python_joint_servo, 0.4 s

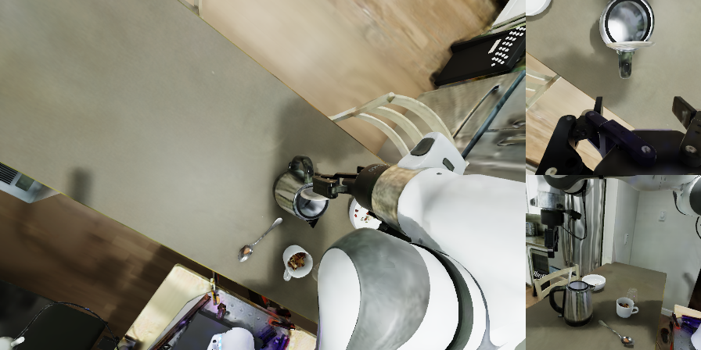R joints 25 25 -8 -73 5 100 -24, 659 228 322, 1 2 -100, -66 75 1, 88. Camera 576 465 771, -1 -24 -97, 57 -80 19
arm.servo_j([0.434, 0.429, -0.147, -1.279, 0.089, 1.749, -0.419])
arm.gripper.move(0.088)

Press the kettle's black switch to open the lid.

arm.servo_j([0.428, 0.438, -0.142, -1.255, 0.075, 1.719, -0.409])
